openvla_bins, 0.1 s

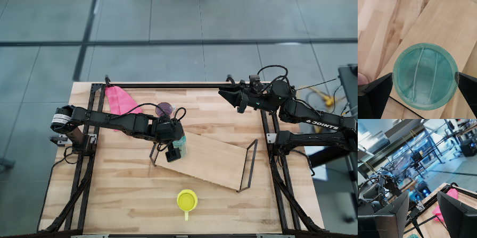R 155 -101 779, -96 -29 7, 20 -48 85, 36. L -9 92 900, 50 22 84, 26 88 -39, 80. Camera 1038, 0 -42 -91

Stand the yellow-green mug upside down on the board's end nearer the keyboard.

128 128 128 128 128 128 113 124 125 119 128 128 128 242
